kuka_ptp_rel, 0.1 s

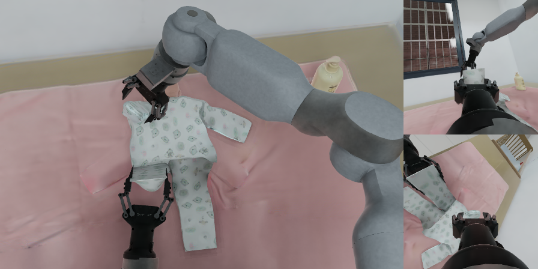R joints 15 81 -55 55 6 5 -66, 618 102 204, 8 47 -88, 69 61 39, 75. L joints 58 -48 43 -105 -6 -19 -66, 458 74 201, 95 -18 24, -15 -98 -15, 73. Camera 90 -2 1002, 49 -5 -87, -11 -99 0

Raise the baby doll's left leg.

R: PTP_REL {A1 0.07, A2 -2.55, A3 0.73, A4 3.08, A5 1.26, A6 -1.93, A7 -0.83}
R: GRIP(75.3)
L: GRIP(33.6)
